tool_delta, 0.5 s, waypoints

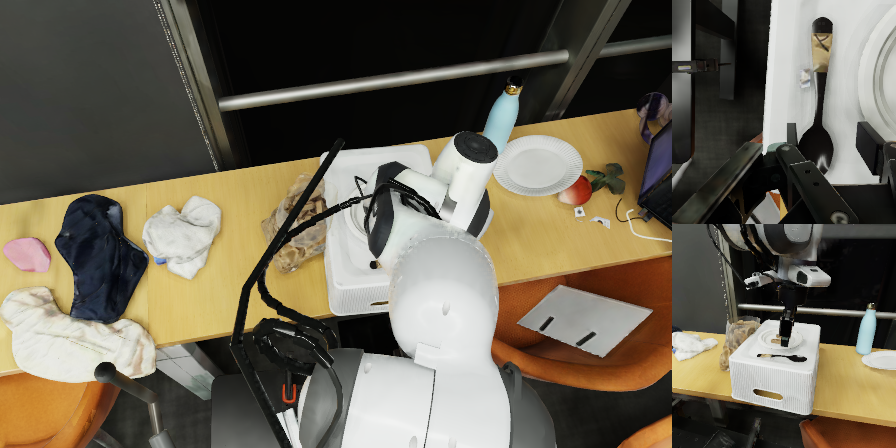R 170 958 449, -12 99 -1, -21 -2 98, 48. Camera 1188, 0 89 46, 100 0 0

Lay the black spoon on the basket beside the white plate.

R513480405502498502500
